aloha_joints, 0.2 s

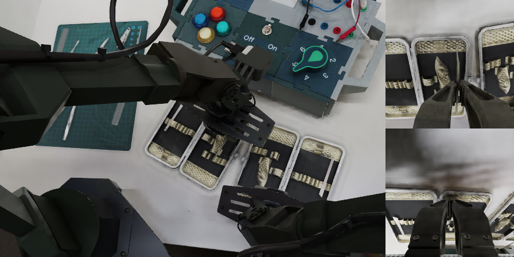R joints 87 23 44 -42 29 -41, 76 -2 16, 29 1 -96, 21 97 8, 0. L joints -50 13 41 0 37 -20, 186 65 60, -4 2 -100, -50 -87 0, 2. Camera -4 -1 712, 28 19 -94, 5 -98 -18
[-0.868, 0.231, 0.718, -0.007, 0.638, -0.351, 0.03, 1.523, 0.394, 0.768, -0.732, 0.505, -0.721, 0.00]

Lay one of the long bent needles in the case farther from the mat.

[-0.986, 0.291, 0.629, -0.015, 0.678, -0.480, 0.00, 1.526, 0.397, 0.769, -0.725, 0.509, -0.726, 0.00]
